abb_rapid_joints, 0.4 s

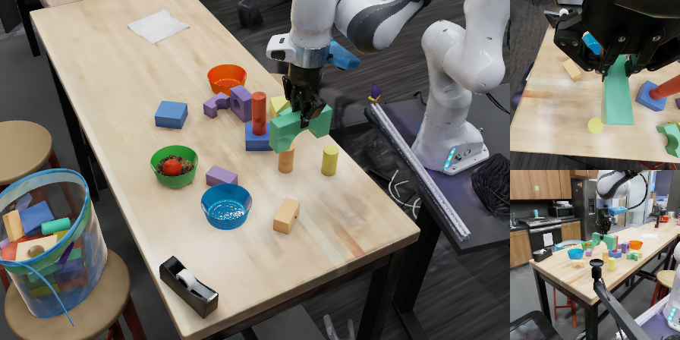R joints 4 -18 4 -135 0 120 -6, 458 65 185, 3 -1 -100, 25 -97 2, 31. Camera 865 1011 986, -22 -69 -69, -96 30 0
MoveAbsJ [4.0,-18.1,4.4,-134.8,-0.2,120.4,-6.3], vmax, fine, tool0;
g_MoveTo 31.2;

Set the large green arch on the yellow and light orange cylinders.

MoveAbsJ [0.8,-22.9,6.1,-139.4,2.0,120.1,12.9], vmax, fine, tool0;
g_MoveTo 0.4;
